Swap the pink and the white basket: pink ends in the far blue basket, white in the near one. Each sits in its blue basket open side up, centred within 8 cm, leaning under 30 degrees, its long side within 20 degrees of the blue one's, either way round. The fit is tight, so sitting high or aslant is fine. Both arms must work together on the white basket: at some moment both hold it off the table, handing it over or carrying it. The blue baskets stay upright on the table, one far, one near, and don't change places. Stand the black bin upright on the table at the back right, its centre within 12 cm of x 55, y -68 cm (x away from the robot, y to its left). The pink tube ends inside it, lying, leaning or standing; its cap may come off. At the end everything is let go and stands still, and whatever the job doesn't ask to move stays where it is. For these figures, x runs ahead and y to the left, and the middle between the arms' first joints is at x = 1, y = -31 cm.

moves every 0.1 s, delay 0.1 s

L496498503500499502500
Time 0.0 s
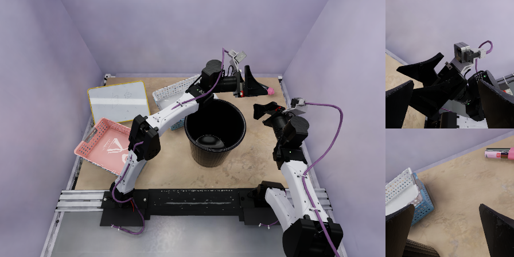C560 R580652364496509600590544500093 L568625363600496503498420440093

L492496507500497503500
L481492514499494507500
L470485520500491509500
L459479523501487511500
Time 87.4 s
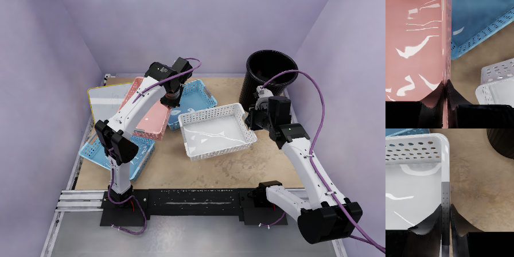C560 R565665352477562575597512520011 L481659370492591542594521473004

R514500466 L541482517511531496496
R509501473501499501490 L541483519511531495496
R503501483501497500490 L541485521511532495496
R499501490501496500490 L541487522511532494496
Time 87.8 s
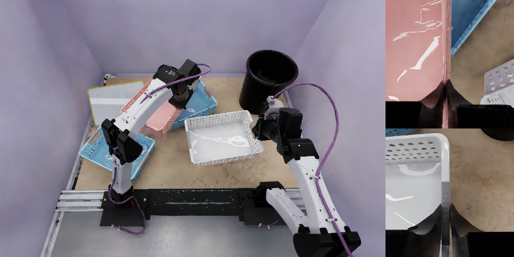C560 R570665343480562576598513516011 L490662371505591540583519447004

R497499495502495500490 L541488524512532493496
R497497498502496501490 L539486524513530493496
R497496499503496501490 L533482522513524493496
R497495499503496501490 L529484520512521494496
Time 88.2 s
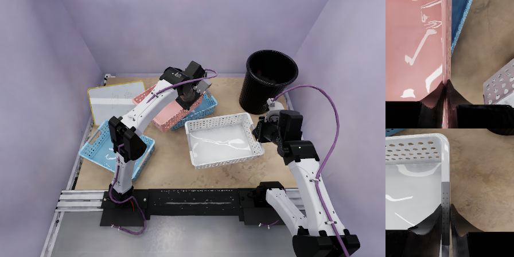C560 R570666342479563575598513516011 L498667375517591537567517428004

R497495499503497500490 L525484519511519494496
R497496499502497500490 L524482519512517493496
R498498500 L522479519512515493496
L520477519512513492496
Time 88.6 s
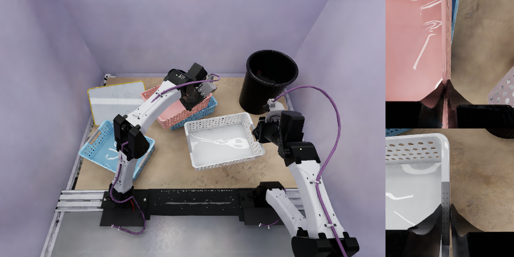C560 R569665342477561576597513519011 L502671376522592533556516418004

L517476518512509493496
L516477518512508493496
L515477518511508493496
L516479518511509493496
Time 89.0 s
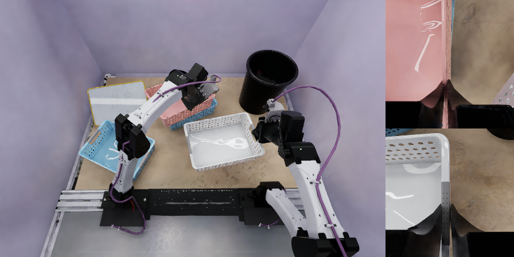C560 R569665342476561576597513520011 L504672377525591533551517415004

L515479517510508493496
L514478515510506493496
L513475513509505493496
L512473512509503492496
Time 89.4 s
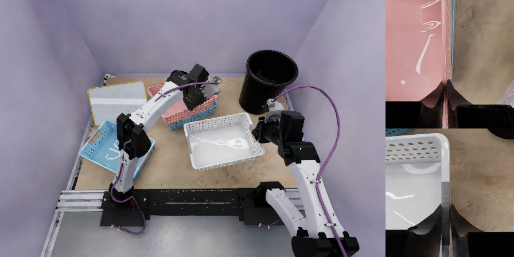C560 R569665342476561575597513520011 L505673378526591532546517413004

L511473513509503492496
L511472513510502492496
L511472512510502493496
L508475511509501494496
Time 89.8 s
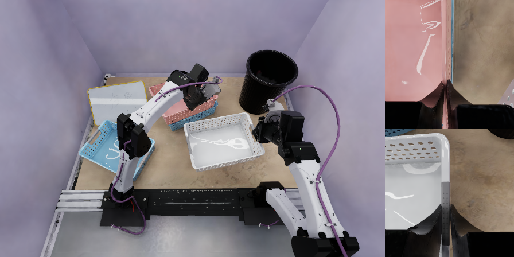C560 R569665342476561575597513520011 L507672379530590533544518412004

L504479508507500496496
L500486504504500498496
L498491500
L498493499
